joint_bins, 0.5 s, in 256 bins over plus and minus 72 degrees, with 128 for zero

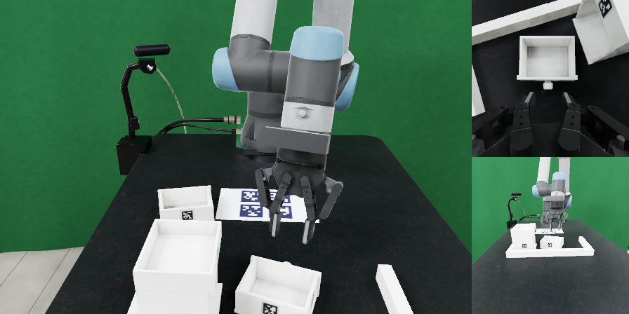R joints -194 -80 137 -165 -92 6, 475 12 84, 29 -11 -95, -35 -94 0, 40. Camera 988 -61 444, -91 -2 -42, -3 100 0

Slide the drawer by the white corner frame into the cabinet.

128 131 128 125 128 128 119
